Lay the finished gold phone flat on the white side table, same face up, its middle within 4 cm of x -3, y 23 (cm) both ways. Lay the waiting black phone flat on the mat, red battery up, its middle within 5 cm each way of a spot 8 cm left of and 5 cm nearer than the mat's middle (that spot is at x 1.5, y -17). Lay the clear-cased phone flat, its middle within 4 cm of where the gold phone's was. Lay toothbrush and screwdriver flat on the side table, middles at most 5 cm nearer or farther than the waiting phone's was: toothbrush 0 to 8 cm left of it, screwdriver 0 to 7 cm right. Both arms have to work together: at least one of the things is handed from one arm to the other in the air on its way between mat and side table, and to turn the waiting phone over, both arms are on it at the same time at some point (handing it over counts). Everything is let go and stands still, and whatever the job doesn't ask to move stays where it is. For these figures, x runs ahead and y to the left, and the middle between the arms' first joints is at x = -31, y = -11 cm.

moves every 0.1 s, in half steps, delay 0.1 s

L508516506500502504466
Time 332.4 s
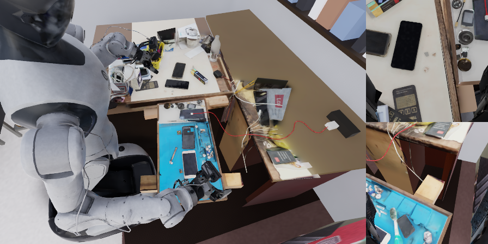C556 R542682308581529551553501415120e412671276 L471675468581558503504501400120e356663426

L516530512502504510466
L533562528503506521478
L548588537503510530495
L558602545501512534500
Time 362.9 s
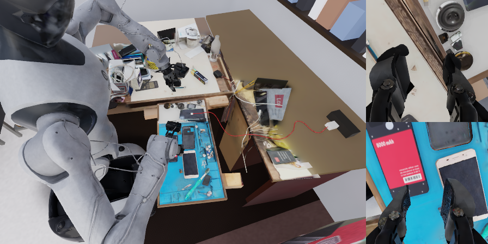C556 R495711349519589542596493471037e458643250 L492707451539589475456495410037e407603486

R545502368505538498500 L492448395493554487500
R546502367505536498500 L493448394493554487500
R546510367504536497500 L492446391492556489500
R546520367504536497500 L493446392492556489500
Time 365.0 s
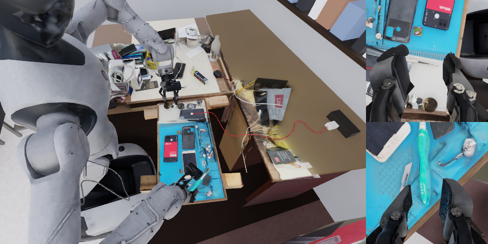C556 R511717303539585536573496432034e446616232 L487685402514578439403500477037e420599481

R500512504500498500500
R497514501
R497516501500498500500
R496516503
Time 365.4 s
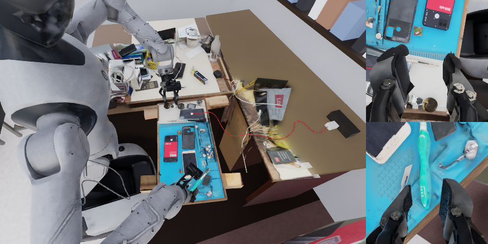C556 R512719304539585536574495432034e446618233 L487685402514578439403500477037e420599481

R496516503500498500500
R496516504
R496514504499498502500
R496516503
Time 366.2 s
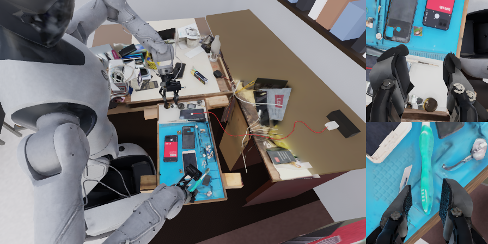C556 R512723304538585536575495434034e447622234 L487685402514578439403500477037e420599481

R496516503
R497516501
R497514501
R496512500
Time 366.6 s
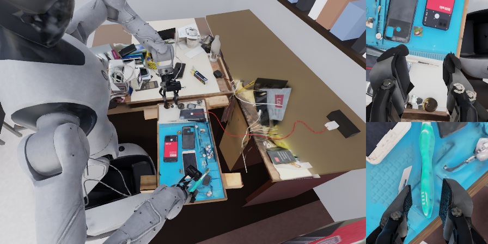C556 R512726305538585536575495434034e447624234 L487685402514578439403500477037e420599481

R496510500
R496510500
R496510503
R496510503
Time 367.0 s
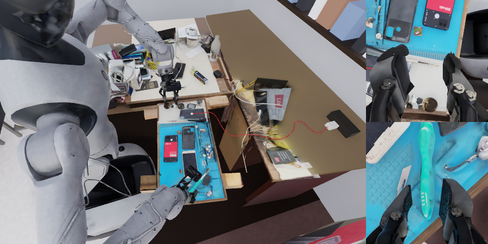C556 R512727304538585536575495434034e447624235 L487685402514578439403500477037e420599481

R497510501
R497510501
R497510501
R496510500
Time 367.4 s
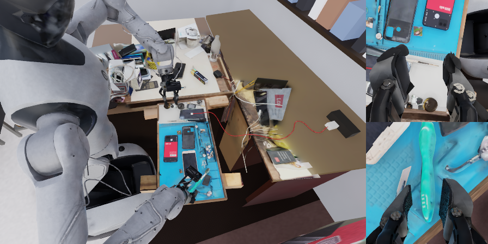C556 R512728305538585537575495434034e447625235 L487685402514578439403500477037e420599481

R496510498
R500500500
R500500500
hold
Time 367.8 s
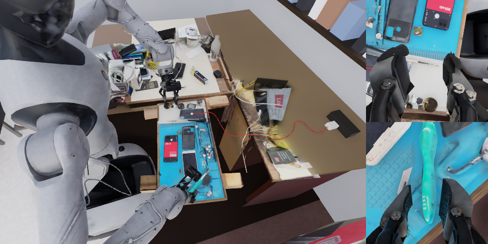C556 R512729305538585537575495434034e447626235 L487685402514578439403500477037e420599481

hold
R500500500501500498488
R500500500501500498488
R498502499500500500493
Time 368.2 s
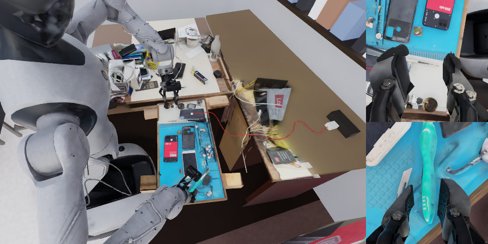C556 R512728305538585537575495434027e447626235 L487685402514578439403500477037e420599481

hold
hold
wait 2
R500502500500500500478
R500500500500500500478
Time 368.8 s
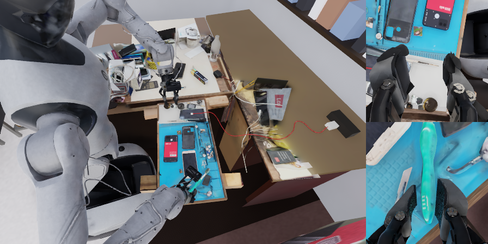C556 R512729305538585537575495434020e447626235 L487685402514578439403500477037e420599481

R500500500500500500484
R500500500500500500484
R500500500500500500484
R500488500
R500476500
R503442499
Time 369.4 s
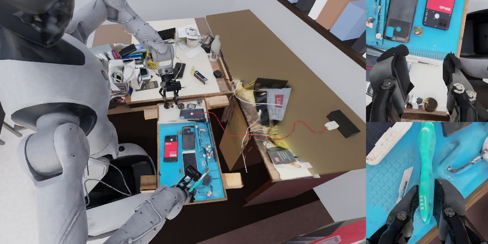C556 R511728305538585537575495434017e447624235 L487685402514578439403500477037e420599481

R506414501
R511436501
R506476501
R503496499
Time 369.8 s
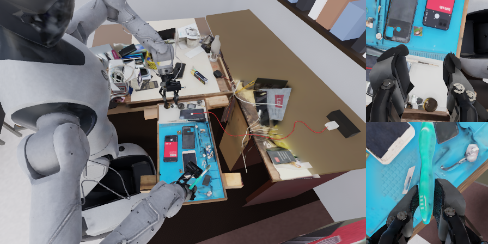C556 R511717305538585537575495434017e447617233 L487685402514578439403500477037e420599481

R503496499
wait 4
R497494519502492501490
R493490537502484501490
R484482577504468500490
R476474607507454499490
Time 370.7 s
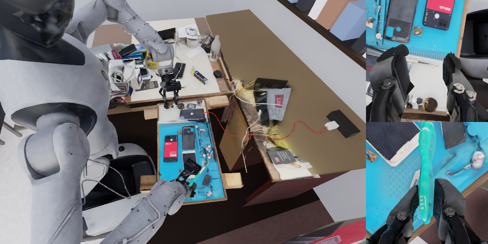C556 R510715310534585540580496441017e447619233 L487685402514578439403500477037e420599481

R475466626511448501490
R476464629511446501490
R480464631510446498490
R480466631510446498490
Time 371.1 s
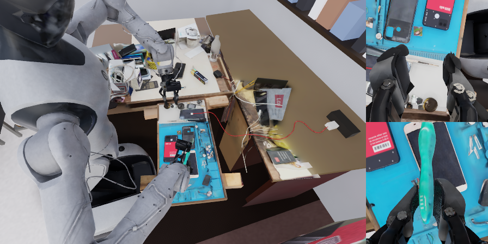C556 R503709334514583554597500475017e452631240 L487685402514578439403500477037e420599481

R475468631509446500490e547584581
R477468627509448500490e552574593
R480468617509462500490
R481472602504472500490
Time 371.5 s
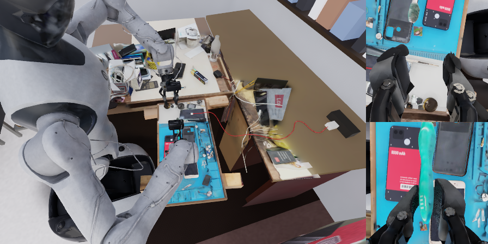C556 R498703359492580560599500513017e461646255 L487685402514578439403500477037e420599481

R479480583502484501490
R482482572
R485490544
R489494526
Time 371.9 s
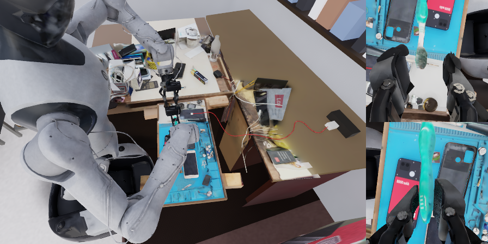C556 R495699374486579560598500522017e467651266 L487685402514578439403500477037e420599481

R495500511
R496500507
hold
hold
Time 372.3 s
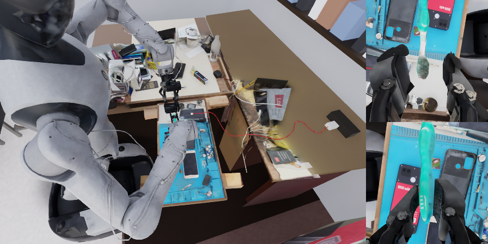C556 R494699377486579560598500522017e468651268 L487685402514578439403500477037e421599481

hold
R497504501
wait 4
L503506495500500500494
L505514489500500500494
L511528474
L516540463
L512540463
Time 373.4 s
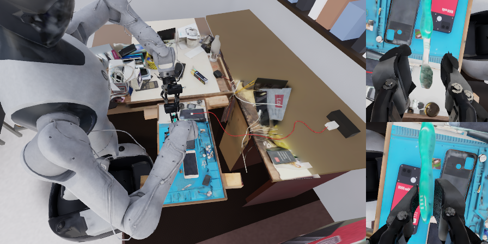C556 R494699377486579560598500522017e468651269 L489688399514578439403500477032e424601479

L508534470500502500500
L505524480
L504516488
L502508496
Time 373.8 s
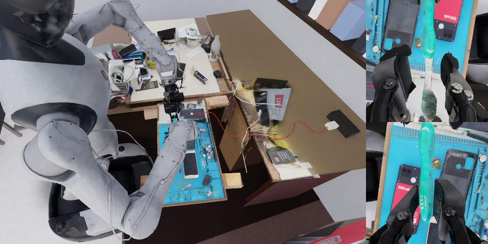C556 R494699377486579560598500522017e468651269 L491694394514578439402500478032e429604476

hold
L499502497498500499468
L499502497498500499468
L500500500500498500481
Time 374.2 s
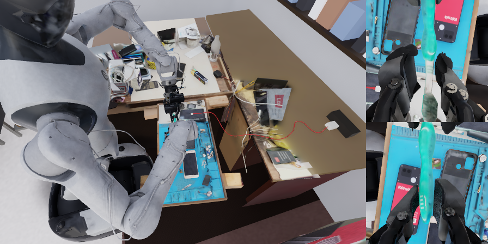C556 R494699377486579560598500522017e468651269 L491695393514578439402500478015e430605475

L504498502500498500489
L504498502501500498489
L504498502501500498489
hold
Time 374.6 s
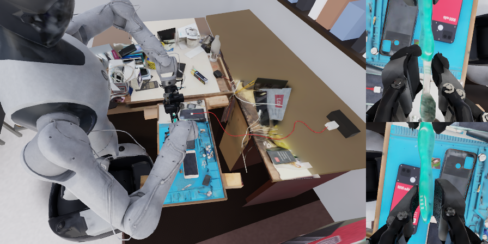C556 R494699377486579560598500522017e468651269 L491695393514578439402500478012e430605475

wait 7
R498498499500500500524
R498498499500500500524
R498498499500500500519
R504500497 L496502500
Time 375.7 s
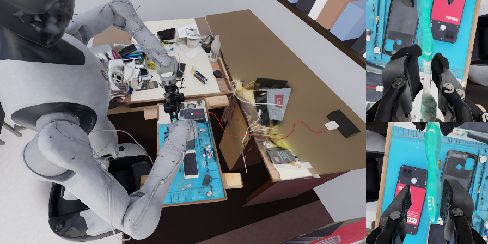C556 R493699377486579560597500522038e468651268 L492694393515578439403501477011e430605475

R506494492 L494502499
R506486487 L494502499
R513468473 L496502498
R519454462
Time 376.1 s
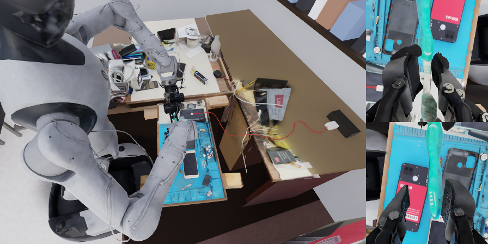C556 R493697375485579560597501522040e468650267 L491694394515578439403501477011e429604476

R542458443502512496500 L498504517499492502490
R559466431502522496500 L498508535498486499490
R579482412501532498500 L496514576497468496490
R587488405503538499500 L495520605496456498490
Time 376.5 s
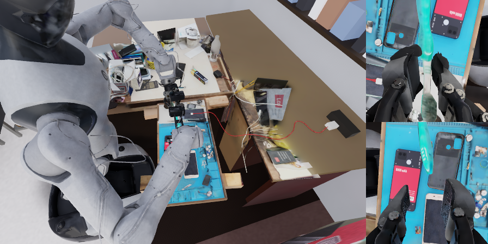C556 R501690363492578562599500513040e466644257 L492695399521577440405502469011e425605478

R594494397503540499500 L491524625496450498490
R594494397503540499500 L492522628497448496490
R596494396503540499500 L491524632496446498490
R595494398501540498500 L491524630495446497490
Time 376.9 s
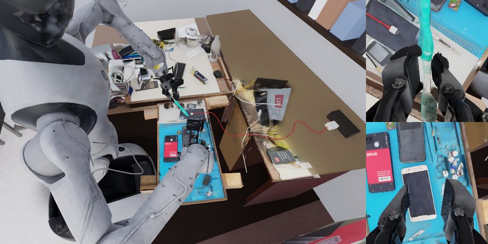C556 R517688346507577564599500489040e460637247 L492699421540575448419503442011e409605485

R596494396501542498500e479484479 L491526632496448496490
R594492397503540499500e483490485 L491526634497448496490
R594494397503540499500 L491526634496446498490
R594494395503540499500 L491526634496446498490
